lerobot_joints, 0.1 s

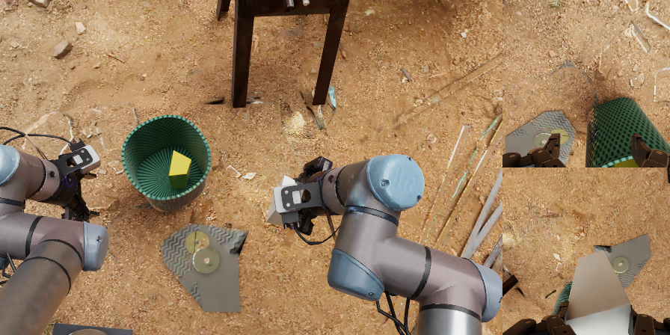R joints 77 -112 130 -109 -70 -88, 356 -110 429, 9 33 -94, -97 24 -1, 60. L joints 87 -94 144 -147 -106 74, 349 299 282, 9 -29 -95, 97 23 2, 79. Camera 152 16 1307, 28 -5 -96, 9 -99 8
{"right_j1.pos": 76.9, "right_j2.pos": -112.5, "right_j3.pos": 130.3, "right_j4.pos": -108.6, "right_j5.pos": -70.4, "right_j6.pos": -88.0, "right_grip.pos": 68, "left_j1.pos": 86.9, "left_j2.pos": -94.0, "left_j3.pos": 144.4, "left_j4.pos": -146.7, "left_j5.pos": -106.3, "left_j6.pos": 73.7, "left_grip.pos": 90}

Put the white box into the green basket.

{"right_j1.pos": 92.9, "right_j2.pos": -96.1, "right_j3.pos": 118.2, "right_j4.pos": -118.2, "right_j5.pos": -70.9, "right_j6.pos": -71.5, "right_grip.pos": 23, "left_j1.pos": 86.9, "left_j2.pos": -94.0, "left_j3.pos": 144.4, "left_j4.pos": -146.7, "left_j5.pos": -106.3, "left_j6.pos": 73.7, "left_grip.pos": 90}
